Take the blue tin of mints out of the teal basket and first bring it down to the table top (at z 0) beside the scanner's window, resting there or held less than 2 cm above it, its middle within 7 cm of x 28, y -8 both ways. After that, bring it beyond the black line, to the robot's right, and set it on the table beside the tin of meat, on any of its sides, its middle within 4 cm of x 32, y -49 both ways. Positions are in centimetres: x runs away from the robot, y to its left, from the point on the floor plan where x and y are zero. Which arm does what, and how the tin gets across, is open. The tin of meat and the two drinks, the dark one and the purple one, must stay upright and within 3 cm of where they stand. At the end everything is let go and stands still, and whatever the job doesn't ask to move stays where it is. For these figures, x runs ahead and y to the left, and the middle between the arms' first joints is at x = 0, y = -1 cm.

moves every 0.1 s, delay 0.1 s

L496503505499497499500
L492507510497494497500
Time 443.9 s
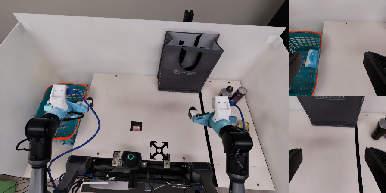C558 R569657336500563577600500500096 L429656345505563578600497495096

L482516522493486494500
L475523533490480492500
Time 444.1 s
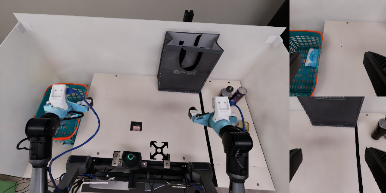C558 R569657336500563577600500500096 L427657346504564576600496499096

L466531543488473489500
L457535547488469489500
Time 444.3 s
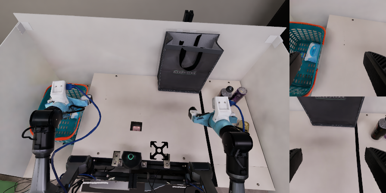C558 R569657336500563577600500501096 L423663353497572569599491514096

L452538547488466489500
L450541546489465490500
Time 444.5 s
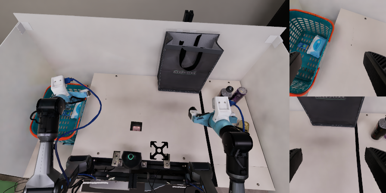C558 R569657336500563577600500501096 L418669358491577563595488529096

L447546541490465491500
L446549536491464493500
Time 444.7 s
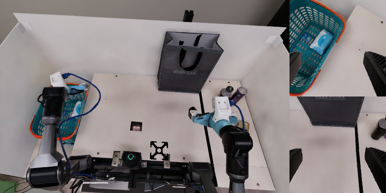C558 R569657336500563577600500501096 L410677366484583553587486548096

L445552530492465494500
L446554525492466495500
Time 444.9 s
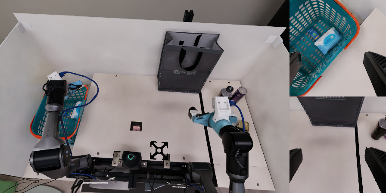C558 R569657336500563577600500501096 L402687371478588543575487565096

L447557520493467496500
L448560517493467498500
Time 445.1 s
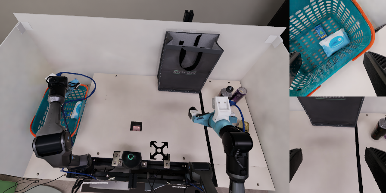C558 R569657336500563577600500501096 L394697375473591532561490579096

L455564515494468499491
L461568514494470500491
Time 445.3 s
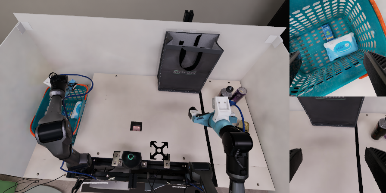C558 R569657336500563577600500501096 L387707377469593522545494589094

L468572513495473501484
L471573512496476502489
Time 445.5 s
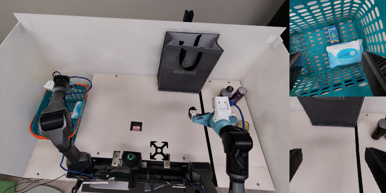C558 R569657336500563577600500501096 L380723379466594509526500597084

L473570511498483502494
L474567511499488502500
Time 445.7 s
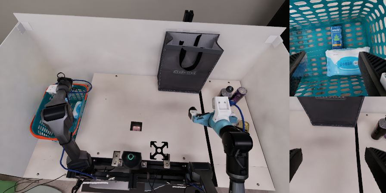C558 R569657336500563577600500501096 L378732380465594503517503598078

L477555510501494502500
L480546510502497502500
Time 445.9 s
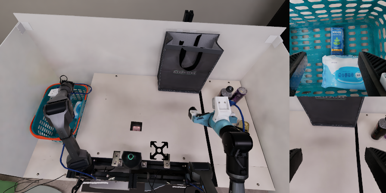C558 R569657336500563577600500501096 L373746381464593499510505599078

L485530508
L489520507
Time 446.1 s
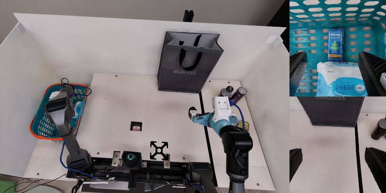C558 R569657336500563577600500501096 L371753382464593500510504599078

L492509505
L494503504
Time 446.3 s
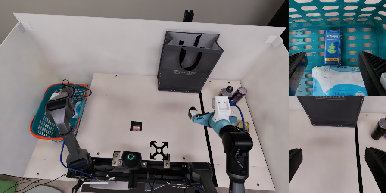C558 R569657336500563577600500501096 L371755383463593501510503599078

L495500503
L496499503
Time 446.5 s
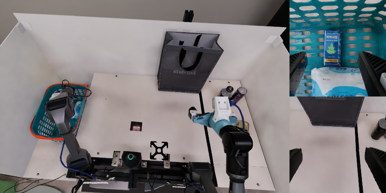C558 R569657336500563577600500501096 L370755383463593501510503599078

L496499502
L496499502
L496499502
L497500501
L498500501
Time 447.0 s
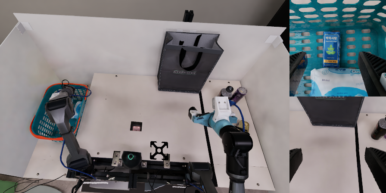C558 R569657336500563577600500501096 L370755384463593501510502600078

L498500501
L498500500
L498500500
L498500501
L498501500
L498500500
L498500501
hold
L498500500
L498500501
L498500501
L498500501
L498500501
L498500501
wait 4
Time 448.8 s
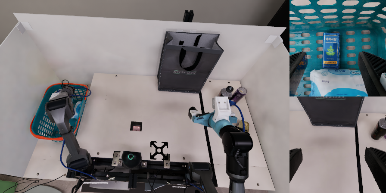C558 R569657336500563577600500501096 L370755384463593501509502600078

hold
L497508498500501500495
L495516495500501501495
L494528494500501501494
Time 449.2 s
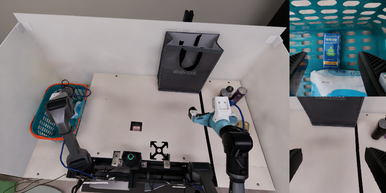C558 R569657336500563577600500501096 L369756384462593501510502600075

L494538493
L497536494
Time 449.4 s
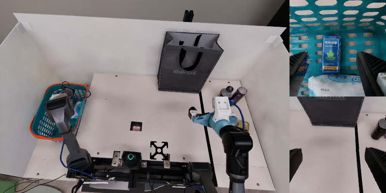C558 R569657336500563577600500501096 L367762383461592502510502599071

L499529495
L500519497
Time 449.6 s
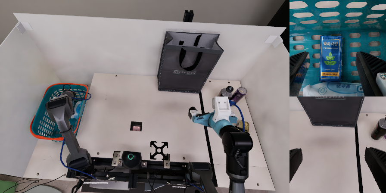C558 R569657336500563577600500501096 L367767383462592503511501599071

L500514497
L501509496499501500492
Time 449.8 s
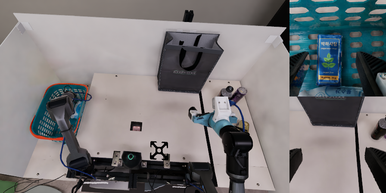C558 R569657336500563577600500501096 L366769383461592503511501599071

L501505497499501500492
L501502497499500500495
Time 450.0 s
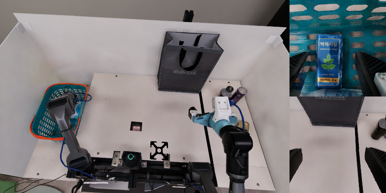C558 R569657336500563577600500501096 L366770383461592503511501599066

L502502496
L502502496
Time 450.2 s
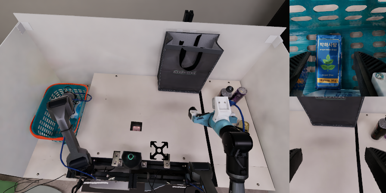C558 R569657336500563577600500501096 L366770383461592503511501599064

L502502496
L502502497499500499460
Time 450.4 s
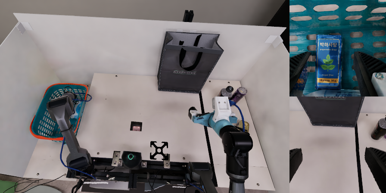C558 R569657336500563577600500501096 L366770383461592503511501599064

L502502496499500499460
L502502496499500499460
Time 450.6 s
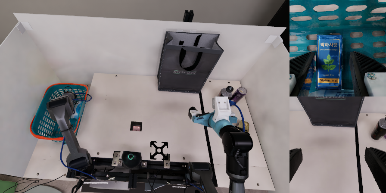C558 R569657336500563577600500501096 L366770383461592503511501599045

L502502496499500499462
L502502496499500499462
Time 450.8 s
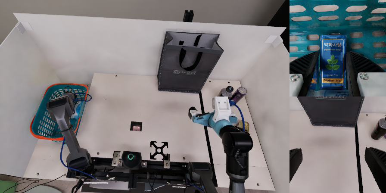C558 R569657336500563577600500501096 L366770383461592503511501599039

L502502496499500499462
L502495496
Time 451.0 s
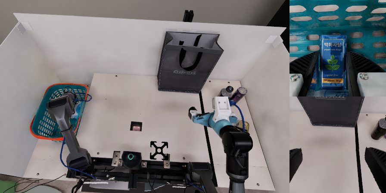C558 R569657336500563577600500501096 L366770383461592503511501599039

L502487496
L503471496
L503456496
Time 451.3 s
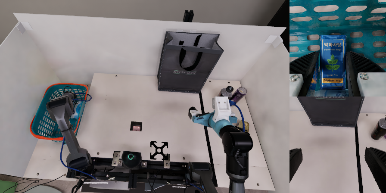C558 R569657336500563577600500501096 L366769383462592503511502599039

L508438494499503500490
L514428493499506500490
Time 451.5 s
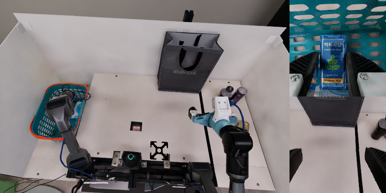C558 R569657336500563577600500501096 L366760382462592503512502599039

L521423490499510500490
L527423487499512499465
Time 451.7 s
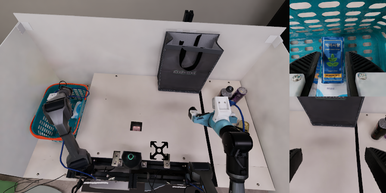C558 R569657336500563577600500501096 L367750382461592505514501599026

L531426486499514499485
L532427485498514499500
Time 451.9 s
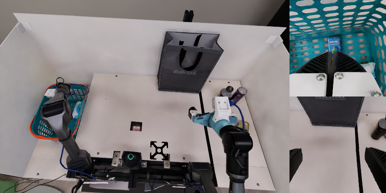C558 R569657336500563577600500501096 L371734380461592509523501597000

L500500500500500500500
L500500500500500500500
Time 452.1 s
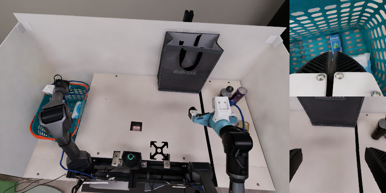C558 R569657336500563577600500501096 L374725378461592509528502596000

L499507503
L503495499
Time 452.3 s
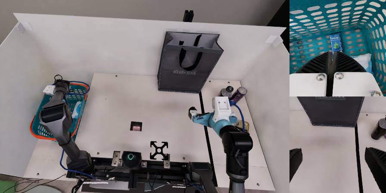C558 R569657336500563577600500501096 L373730379462592509525501597000

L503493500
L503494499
